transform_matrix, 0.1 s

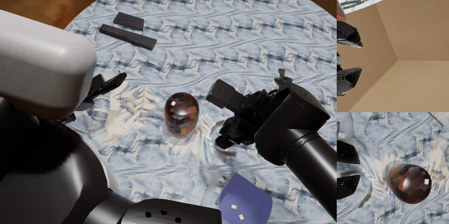R 391 -208 129, 7 37 -93, 100 1 8, 22. L 392 96 223, 63 -64 43, -54 4 84, 40. Camera -34 -266 967, 44 23 -87, 45 -89 0
right matrix: -0.041 0.997 0.066 0.391 0.928 0.014 0.373 -0.208 0.371 0.076 -0.925 0.129; gripper: 0.022
left matrix: 0.554 -0.539 0.635 0.392 0.768 0.035 -0.640 0.096 0.322 0.842 0.433 0.223; gripper: 0.040

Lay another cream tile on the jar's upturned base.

right matrix: -0.088 0.996 0.017 0.331 0.938 0.077 0.337 -0.270 0.335 0.046 -0.941 0.100
left matrix: 0.555 -0.538 0.635 0.391 0.767 0.035 -0.640 0.096 0.322 0.842 0.432 0.223
